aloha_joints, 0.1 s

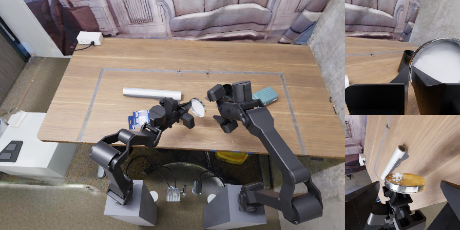R joints 18 72 61 -34 -18 73, 320 -92 205, 55 49 -68, -50 -46 -74, 86. L joints -29 97 33 59 17 -16, 366 -5 152, 70 -71 -8, -66 -69 31, 2. Camera -134 34 903, 51 3 -86, 5 -100 -1
[-0.498, 1.685, 0.568, 1.031, 0.295, -0.283, 0.03, 0.311, 1.253, 1.066, -0.598, -0.307, 1.268, 1.00]

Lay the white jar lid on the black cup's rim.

[-0.503, 1.719, 0.575, 1.090, 0.299, -0.285, 0.00, 0.311, 1.256, 1.078, -0.612, -0.317, 1.289, 1.00]
